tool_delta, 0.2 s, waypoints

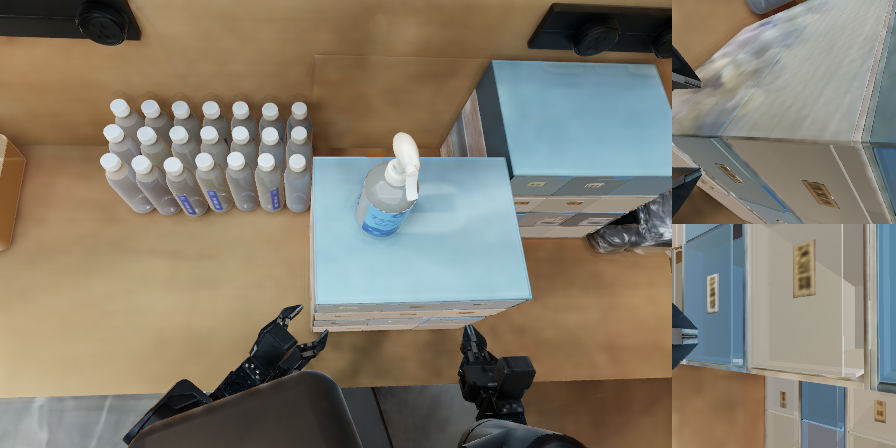R 318 830 98, -3 50 87, 100 -1 3, 0. L 12 830 117, 60 50 62, 72 0 -70, 59. Camera 944, 7 93 36, 100 -7 0

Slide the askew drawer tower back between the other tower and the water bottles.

R504500505500500500500 L507502511500500500499
